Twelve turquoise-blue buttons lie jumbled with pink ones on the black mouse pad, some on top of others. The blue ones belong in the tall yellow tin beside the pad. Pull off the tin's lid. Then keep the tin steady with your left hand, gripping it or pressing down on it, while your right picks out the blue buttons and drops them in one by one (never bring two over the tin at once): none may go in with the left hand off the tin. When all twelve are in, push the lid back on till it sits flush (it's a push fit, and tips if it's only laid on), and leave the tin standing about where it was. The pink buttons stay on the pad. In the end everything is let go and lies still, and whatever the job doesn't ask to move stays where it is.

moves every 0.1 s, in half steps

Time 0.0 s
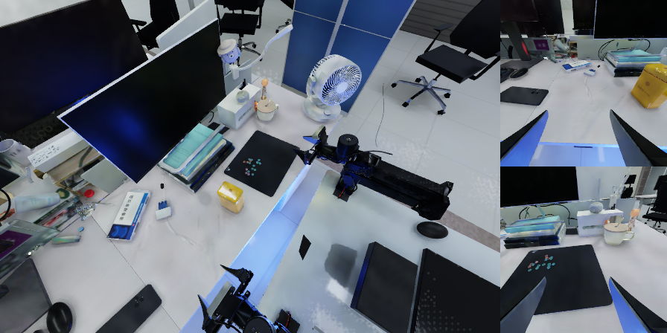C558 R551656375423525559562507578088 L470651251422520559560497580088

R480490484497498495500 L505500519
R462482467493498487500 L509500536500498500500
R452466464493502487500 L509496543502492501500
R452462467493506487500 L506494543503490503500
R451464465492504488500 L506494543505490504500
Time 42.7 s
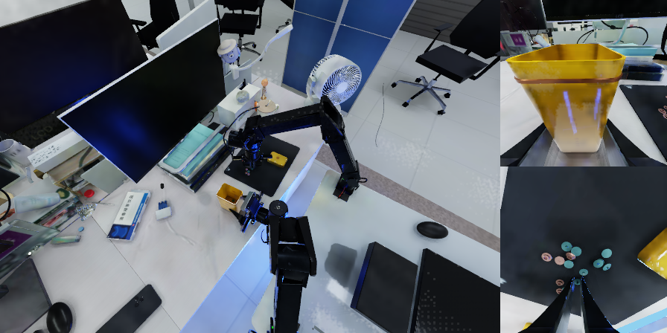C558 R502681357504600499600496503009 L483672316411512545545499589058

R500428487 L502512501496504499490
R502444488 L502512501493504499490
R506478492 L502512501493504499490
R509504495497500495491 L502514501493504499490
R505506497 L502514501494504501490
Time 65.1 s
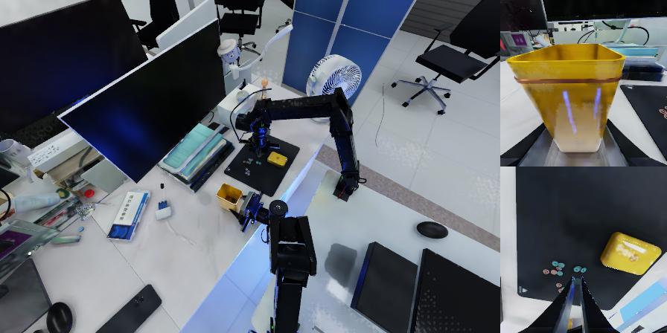C558 R509673368505600497598495479009 L483672316411512544544499590058

L503512503494506498490
R487484474501494506490 L502512501493504499490
R472468449501486511490 L503512500494504501490
R460450426502478517491 L503512500494504501490
R453440418501476518491 L503512503496504499490
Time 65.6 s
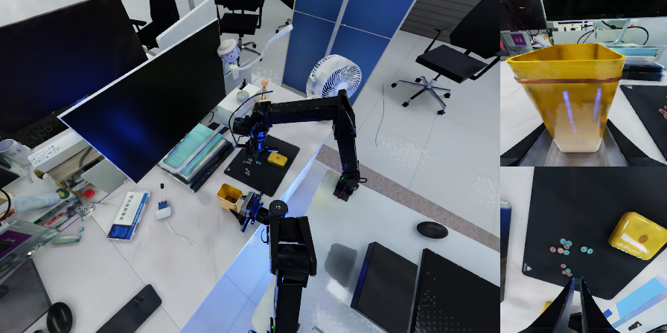C558 R504667358499600498599501489009 L483672316411512544545499590058

R453438418501476518491 L503512503496504499490
R454440417501476518491 L502512501493504499490
R461448427500478516491 L502512501493504499490
R465454435500482513491 L503512503493504499490
R472462446500484513491 L503514503494504501490
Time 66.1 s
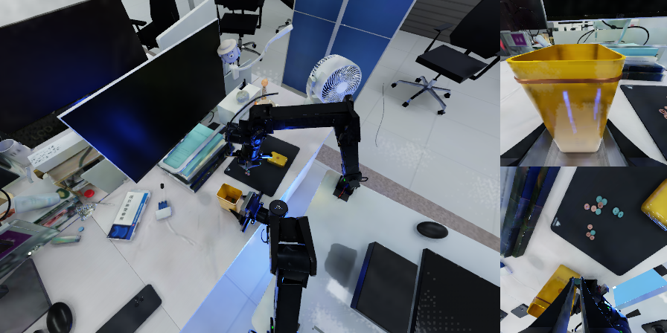C558 R495654340486599498599514507010 L483672316411513544544499590058

R470472442501484511491 L503514503494504501490
R465476438501482511491 L503512503496506499490
R464478440501482511491 L503512503494506498490
R465488441501484511491 L502512501494504498490
R465496438503482513491 L502514501493504499490
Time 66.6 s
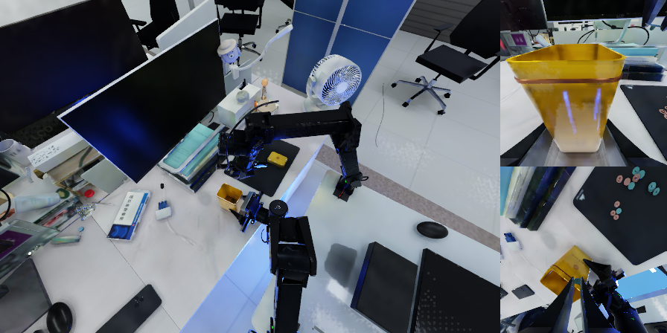C558 R488650325479598496596522520010 L483672316411513544544499590058

R462498439501482514491 L504512501494504501490
R463498447501484514491 L503512503494504501490
R466500457501488511491 L502512501494504501490
R476500475501492508514 L502512501494504498490
R488500490501496506514 L503512503494506498490
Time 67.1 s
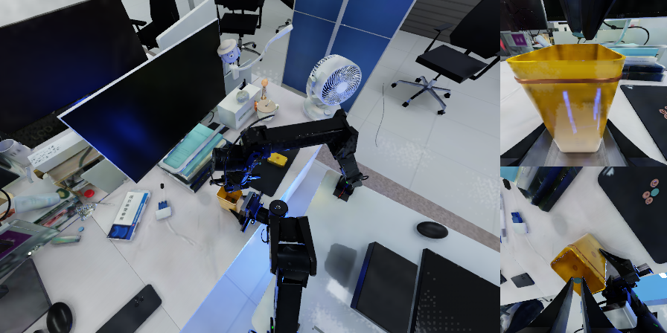C558 R482651314473596494592527529016 L483672316411512544544499590058

R492496501502498504511 L503514503493506499490
R494496501 L502512501494504501490
R494496501 L503512503494504501490
R494496501 L503512503494504501490
R493496499 L503512503496506499490
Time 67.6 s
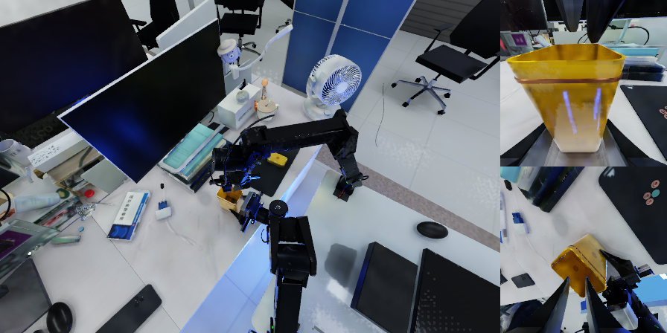C558 R482650315473596494592528529023 L483672316411512544544499590058

R508494525501492498500 L503512503494506498490
R523496555503484493500 L503512503493504499490
R522494549502486494500 L502512501493504499490
R523496547504484495500 L503512500494504501490
R526502547505478494500 L503512503494506501490
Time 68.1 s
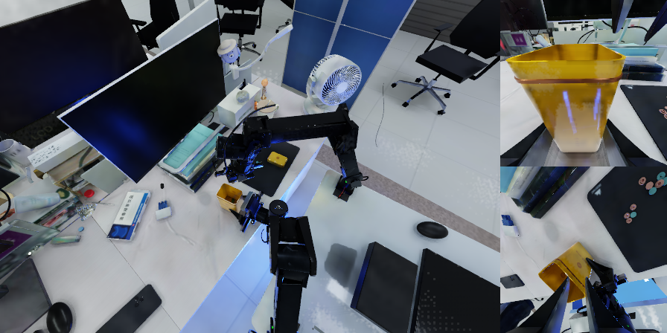C558 R487651325479598495590521538023 L483672316411512544544499590058

R532506562505478491500 L503512503496504499490
R520502545504484495500 L503512503494504498490
R520510539501482496500 L503512503493504499490
R523522542502478494500 L502512501493504499490
R527528558503478493500 L502512501494504501490
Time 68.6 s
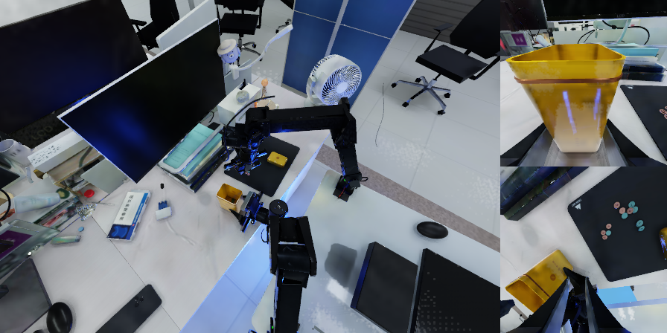C558 R495656338489599495586512549023 L483672316411513544544499590058

R516516541503484497500 L503512503494506501490
R514516534503484497500 L503512503494506501490
R518526541504480495500 L503512503496504499490
R524536556505478494500 L502512501494504498490
R514520540504484498500 L503512503493504499490
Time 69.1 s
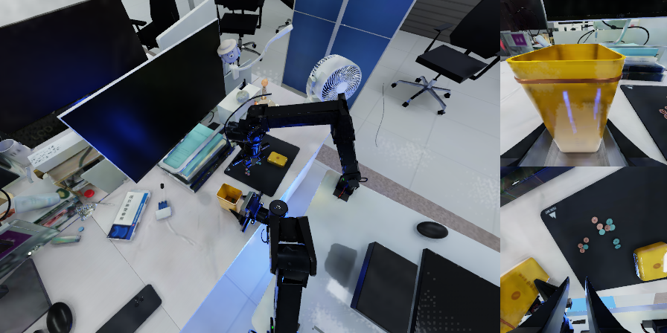C558 R502663349496600496580505559023 L483672316411512544544499590058

R513518539504484498500 L504512501493504499490
R516524541504480495500 L504512501494504501490
R519530549505482494500 L502514501494504501490
R516528544504484495500 L502512501496504499490
R506518521501488498500 L502512501494506498490
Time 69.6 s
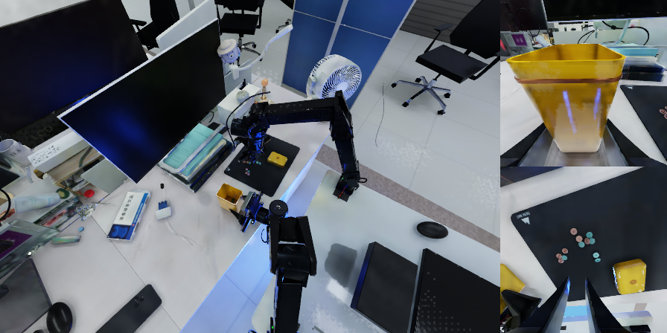C558 R507669358501600498573500568023 L483672316411512544544499590058

R505514517501490498500 L503512503493506499490
R503514518503490497500 L503512503493504499490
R506516521503492497500 L503512500494504501490
R506514518501494498500 L503512503494504501490
R503510515501494498500 L503512503496504499490
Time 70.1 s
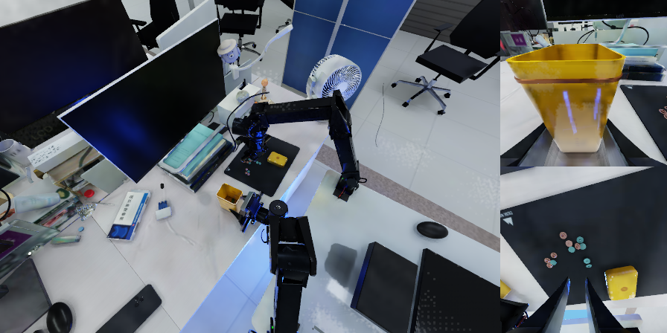C558 R509672362504600499570498571023 L483672316411512544544499590058

R501510514501494498500 L503512503494504498490
R503510513501494498500 L502512501493504499490
R503510513503494500500 L502514501493504499490
R501508511 L503512503494504501490
R499504507 L503512503494506501490
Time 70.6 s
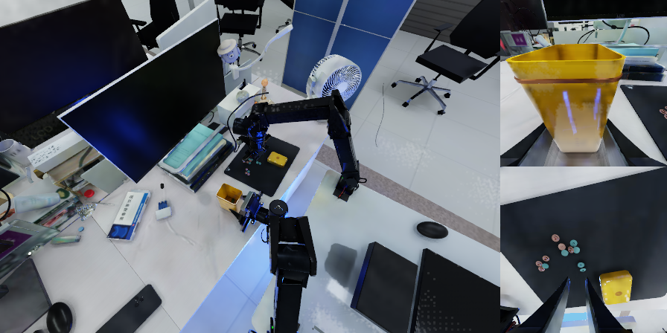C558 R511674364505600501568496573023 L483672316411512544544499590058

R497502503 L503512503496506499490
L503512503494504498490
L502512501493504499490
L503514500493504499490
L503512500494504501490
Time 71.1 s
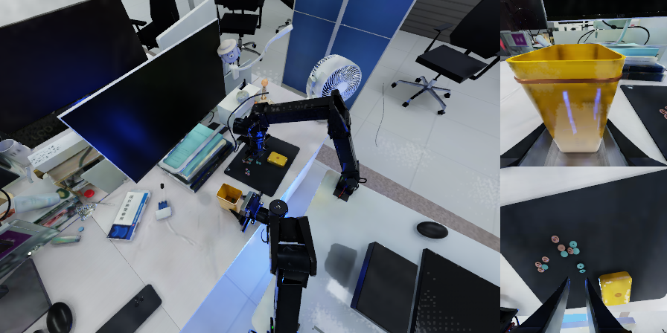C558 R510674365505600501567496574023 L483672316411513544544499590058

L504512501494504501490
L503512503496506499490
L502512501496504499490
L503512503494504501490
L503512503494504501490
L503512503494504498490
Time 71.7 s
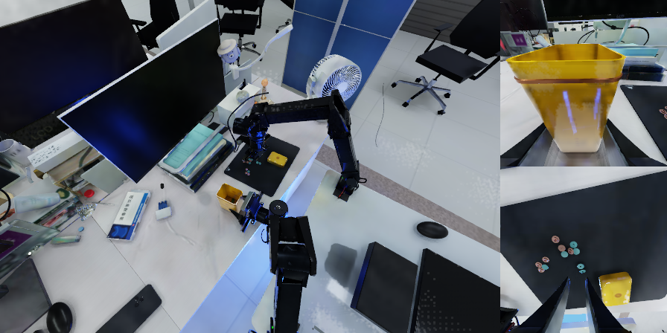C558 R510674365505600501567496574023 L483672316411512544544499590058

L503512503494506498490
L502514501493506499490
L503512503494506501490
L503512503494504501490
L502512501494504501490
